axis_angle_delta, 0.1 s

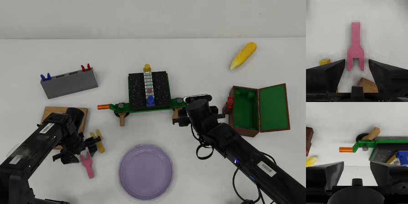R 345 -147 132, 71 7 -70, -10 100 0, 53. L 206 257 15, -17 -7 -98, -41 91 0, 49. Camera -18 -20 885, 47 2 -88, 1 -100 -2

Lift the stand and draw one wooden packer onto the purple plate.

right position: 0.0 0.0 0.0; rotation: 0.06 -0.86 -0.50 0.1; gripper: 5.4
left position: 0.2 0.1 1.3; rotation: 0.30 -0.42 -0.86 0.3; gripper: 5.0
